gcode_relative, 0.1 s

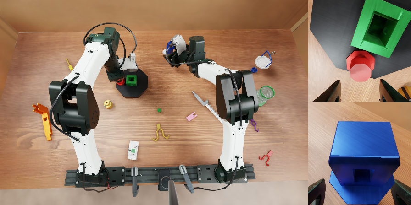R 576 -61 56, 63 59 -51, 69 -73 0, 70. L 430 190 82, 2 -2 -100, -95 -31 -2, 42. Camera 61 25 785, 32 0 -95, -2 -100 -1

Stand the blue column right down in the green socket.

T1 G91 G1 X-0.4 Y0.0 Z-0.2 A0.0 B0.0 C0.0 S70.2
T2 G91 G1 X0.0 Y0.0 Z0.0 A0.0 B0.0 C0.0 S41.8
